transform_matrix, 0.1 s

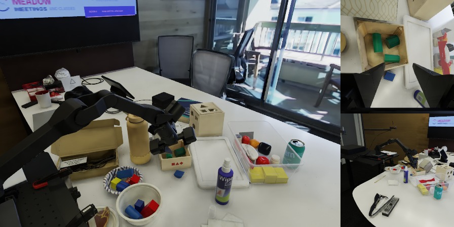R 620 -2 100, 51 3 -86, 67 -63 38, 65. Camera 126 -509 638, 59 66 -46, 74 -67 -1
matrix: 0.530 0.675 0.513 0.620 0.776 -0.630 0.027 -0.002 0.342 0.384 -0.858 0.100; gripper: 0.065

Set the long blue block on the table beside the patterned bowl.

matrix: 0.528 0.677 0.513 0.619 0.778 -0.627 0.026 -0.006 0.339 0.386 -0.858 0.103; gripper: 0.067
